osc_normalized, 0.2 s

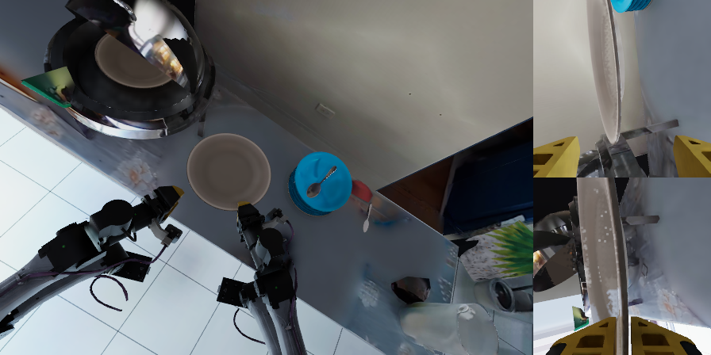R 228 -87 262, 79 51 -34, -27 -20 -94, 4. L 186 90 279, 75 -57 -32, -26 19 -95, 56. Camera -4 0 988, 42 -17 -89, 23 -93 28

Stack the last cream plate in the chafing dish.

[-0.010, 0.036, 0.005, -0.001, 0.003, 0.023, 1.00, 0.000, 0.000, 0.000, 0.000, 0.000, 0.000, -0.20]
